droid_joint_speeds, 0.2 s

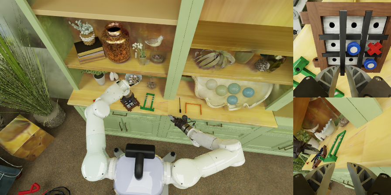R joints -4 -23 -56 -94 133 -20 37, 478 -197 62, 72 65 -26, 27 -60 -75, 20. L joints -6 -75 51 -47 83 -36 33, 616 128 44, 20 -22 -95, 74 67 0, 7. Camera -100 -33 1222, 54 3 -84, 7 -100 1

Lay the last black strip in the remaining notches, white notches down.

[0.00, 0.00, 0.00, 0.00, 0.00, 0.00, 0.00, 0.74, 0.05, -0.01, 0.00, 0.04, 0.00, 0.02, 0.00, 1.00]
